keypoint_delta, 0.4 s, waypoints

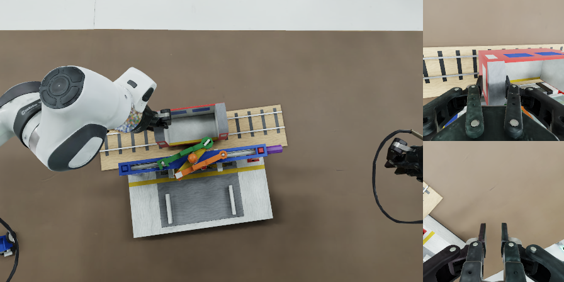R 399 615 41, 0 100 0, 81 0 -59, 20. L -129 746 154, 26 97 3, 96 -26 13, 37. Camera 873, 1 99 15, 100 -1 0

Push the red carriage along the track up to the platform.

R500500500505500497497499502 L500499498502499501493500500
